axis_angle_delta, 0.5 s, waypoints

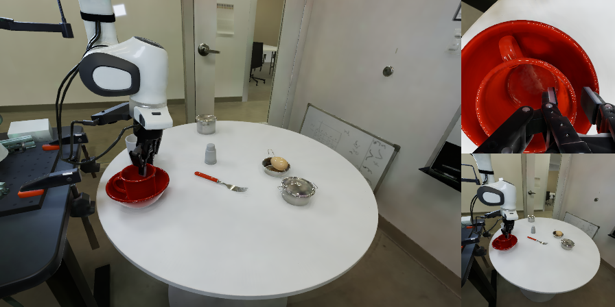R 352 -11 65, -17 5 -98, 59 81 -6, 32. Camera 327 -602 440, 39 78 -49, 90 -42 5

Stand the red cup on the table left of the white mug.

position: 0.0 -0.1 0.0; rotation: 0.36 -0.56 -0.75 0.2; gripper: 0.0
